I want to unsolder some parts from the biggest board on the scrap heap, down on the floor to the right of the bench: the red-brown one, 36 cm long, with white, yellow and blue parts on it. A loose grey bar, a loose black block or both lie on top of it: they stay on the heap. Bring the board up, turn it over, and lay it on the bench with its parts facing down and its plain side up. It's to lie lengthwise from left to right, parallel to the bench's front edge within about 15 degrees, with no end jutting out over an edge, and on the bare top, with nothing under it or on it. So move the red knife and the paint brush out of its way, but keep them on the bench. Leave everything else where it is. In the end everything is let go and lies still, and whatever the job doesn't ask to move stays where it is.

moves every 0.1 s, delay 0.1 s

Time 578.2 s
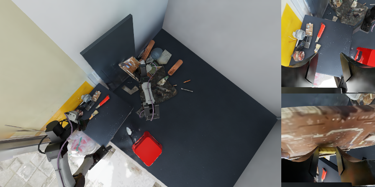C575 R489754370478569569569561462042 L406708266535558574592493461057

R484500491515485481490
R483499491516486481490
R482497491517487482490
R481496491518487482490
R481494491519488483490
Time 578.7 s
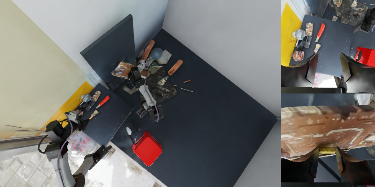C575 R476753365471563572586550491042 L406708266535558574592493461057

R481493491520488483490
R481491490521489484490
R480490489522490485490
R480489487523490486490
R479488486523491487490
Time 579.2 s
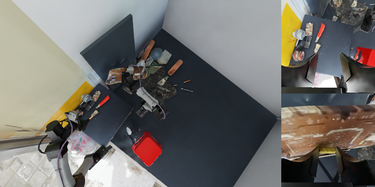C575 R462751357461555574591534523042 L406708266535558574592493461057

R491490494519497490490
R491489494519498492490
R489489492520498492490
R491491492518499492490
R487492489518497493490
